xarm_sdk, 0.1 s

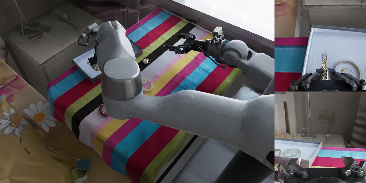R 544 -202 112, 96 15 -24, 16 -99 0, 88. L 742 96 40, 50 -1 -86, -1 -100 0, 11. Camera 79 547 841, 41 -46 -79, -75 -66 0
right.set_servo_cartesian([544.2, -201.8, 112.2, 179.8, -76.1, 9.3])
right.set_gripper_position(850)
left.set_servo_cartesian([742.1, 95.7, 39.6, 179.7, -30.1, -0.4])
left.set_gripper_position(111)

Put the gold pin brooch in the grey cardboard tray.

left.set_servo_cartesian([744.0, 97.9, 16.6, 179.8, -29.9, -0.2])
left.set_gripper_position(67)
